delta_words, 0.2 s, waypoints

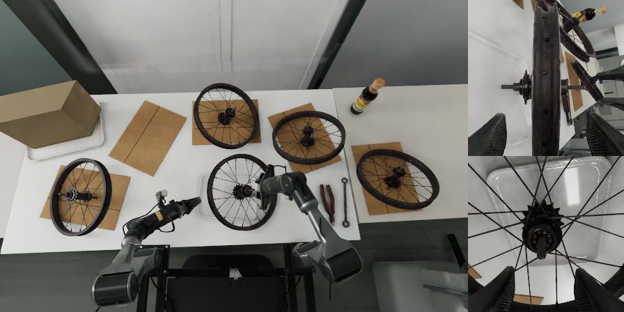R 101 998 235, -42 90 10, -22 1 -98, 45. L -136 1026 194, 81 32 50, 42 -90 -11, 62. Camera 1193, 1 94 35, 100 -1 0

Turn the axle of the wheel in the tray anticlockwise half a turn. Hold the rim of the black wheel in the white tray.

R left 2 down 8 away 2 cw 1 close 1 L right 4 down 2 tipaway 0 open 1
